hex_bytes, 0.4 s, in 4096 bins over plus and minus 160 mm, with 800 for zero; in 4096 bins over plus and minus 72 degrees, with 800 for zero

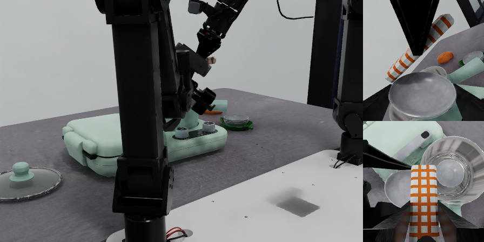R 39 121 969, -49 87 6, 11 -1 99, 33. L 7 170 942, 12 2 99, 81 57 -11, 77. Camera 361, 0 27 96, 100 0 0

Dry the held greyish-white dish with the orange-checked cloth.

73C877811804802800C2080D80F8017FA808804420
